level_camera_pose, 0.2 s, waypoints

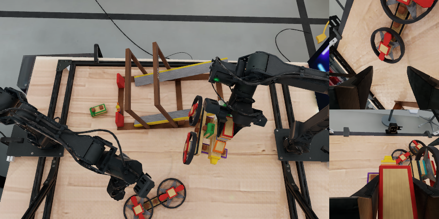R 185 765 251, -27 69 -67, -96 -20 18, 31. L -50 889 133, 58 79 -18, -58 55 60, 45. Camera 1029, 1 92 40, 100 -1 0
R546691313473569433404480518031 L487722283558579482442555560045

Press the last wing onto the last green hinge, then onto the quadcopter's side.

R546691313473569433404480519012 L489726280545588486441541570045
